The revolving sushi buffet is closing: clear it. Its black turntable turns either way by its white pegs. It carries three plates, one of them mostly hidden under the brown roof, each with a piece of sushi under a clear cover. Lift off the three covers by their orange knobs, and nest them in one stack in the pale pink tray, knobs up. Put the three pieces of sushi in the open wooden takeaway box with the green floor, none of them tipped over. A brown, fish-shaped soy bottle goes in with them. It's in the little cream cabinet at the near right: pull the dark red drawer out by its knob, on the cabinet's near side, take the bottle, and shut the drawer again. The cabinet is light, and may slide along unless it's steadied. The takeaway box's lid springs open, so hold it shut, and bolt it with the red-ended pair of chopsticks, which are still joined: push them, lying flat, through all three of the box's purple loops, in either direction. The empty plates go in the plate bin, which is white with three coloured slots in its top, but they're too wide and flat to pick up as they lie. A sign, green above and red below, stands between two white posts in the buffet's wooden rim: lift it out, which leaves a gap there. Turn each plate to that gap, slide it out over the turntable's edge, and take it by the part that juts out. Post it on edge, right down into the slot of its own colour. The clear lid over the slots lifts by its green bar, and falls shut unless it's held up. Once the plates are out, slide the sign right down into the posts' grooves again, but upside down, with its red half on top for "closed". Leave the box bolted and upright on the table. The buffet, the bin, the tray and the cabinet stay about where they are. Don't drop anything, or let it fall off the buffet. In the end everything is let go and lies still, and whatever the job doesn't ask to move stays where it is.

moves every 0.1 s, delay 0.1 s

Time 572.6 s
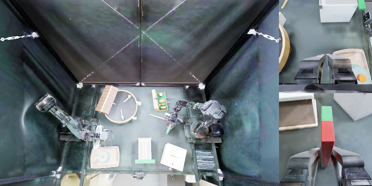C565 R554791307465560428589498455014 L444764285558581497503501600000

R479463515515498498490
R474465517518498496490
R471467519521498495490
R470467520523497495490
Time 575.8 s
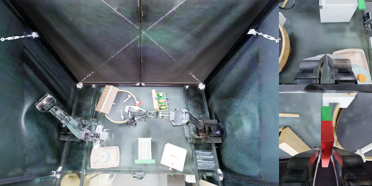C565 R494776346516589542595497470013 L444764285558581497503501600000

R495486506502500504490
R496484506502500505490
R496485506501500505490
R496486505501500504490
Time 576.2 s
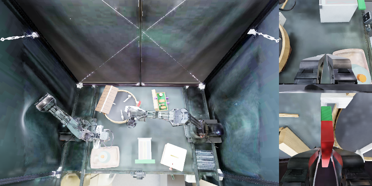C565 R493775346516589542595497470013 L444764285558581497503501600000

R497486505501500504490
R498487505501500503490
R499489503
R500491502
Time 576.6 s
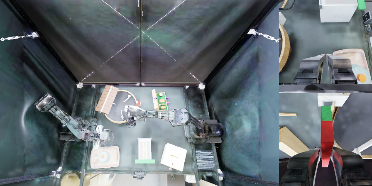C565 R493774347514589543596499471013 L444764285558581497503501600000

R500494502
R500498501
hold
hold
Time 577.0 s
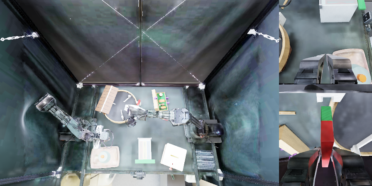C565 R493772347513589543596500471013 L444764285558581497503501600000

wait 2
R499501500500500501490
R498503501501499502490
R497504501
R498504501501499502490
R499506501
R501504500
